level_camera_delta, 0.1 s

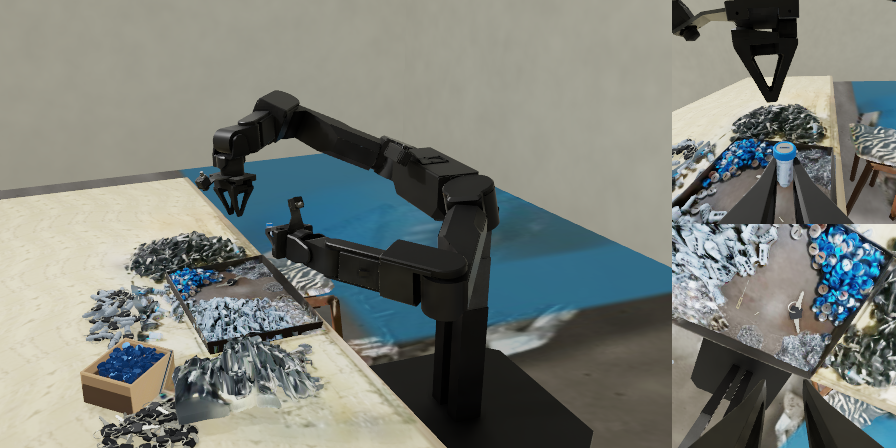R -244 606 1753, 3 100 -6, -75 6 66, 29. L -151 630 1671, -65 2 76, 76 8 65, 12. Base. Camera 802, 0 34 94, 100 0 0

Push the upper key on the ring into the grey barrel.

R489507508503485502501 L499495487503512500488
